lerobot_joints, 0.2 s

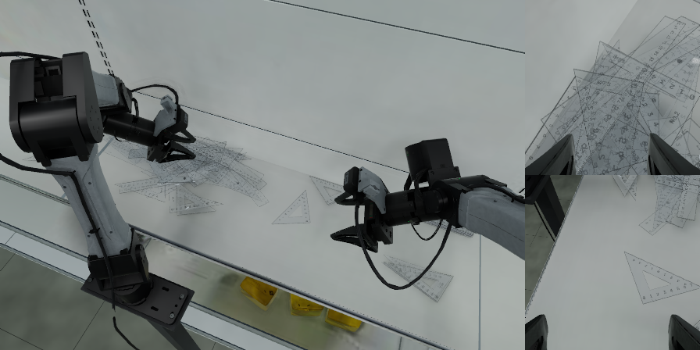R joints 31 97 59 -27 -50 -56, 241 -18 117, -16 80 -58, 99 17 -4, 78. L joints 33 109 62 -49 54 99, 325 358 64, 39 -72 -58, -89 -46 -3, 46. Camera -122 -1 725, 54 21 -82, 37 -93 0
{"right_j1.pos": 30.5, "right_j2.pos": 96.6, "right_j3.pos": 58.6, "right_j4.pos": -27.2, "right_j5.pos": -50.1, "right_j6.pos": -56.0, "right_grip.pos": 79, "left_j1.pos": 32.8, "left_j2.pos": 108.6, "left_j3.pos": 62.0, "left_j4.pos": -49.4, "left_j5.pos": 54.3, "left_j6.pos": 99.4, "left_grip.pos": 47}

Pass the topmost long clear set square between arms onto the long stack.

{"right_j1.pos": 30.5, "right_j2.pos": 96.6, "right_j3.pos": 58.6, "right_j4.pos": -27.2, "right_j5.pos": -50.1, "right_j6.pos": -56.0, "right_grip.pos": 78, "left_j1.pos": 32.9, "left_j2.pos": 109.5, "left_j3.pos": 60.7, "left_j4.pos": -47.5, "left_j5.pos": 54.4, "left_j6.pos": 98.9, "left_grip.pos": 47}
